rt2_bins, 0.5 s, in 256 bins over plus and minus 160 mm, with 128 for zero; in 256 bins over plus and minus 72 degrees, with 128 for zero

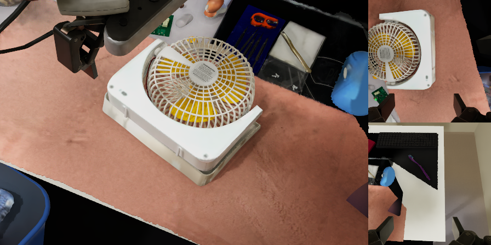R 348 -368 401, 47 -2 -88, -3 -100 0, 88. L 411 201 164, 8 -2 -100, -93 37 -8, 88. Camera -3 0 737, 51 13 -85, 33 -94 5

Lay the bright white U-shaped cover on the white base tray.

1 128 128 128 128 128 128 0 128 128 128 128 128 128 0
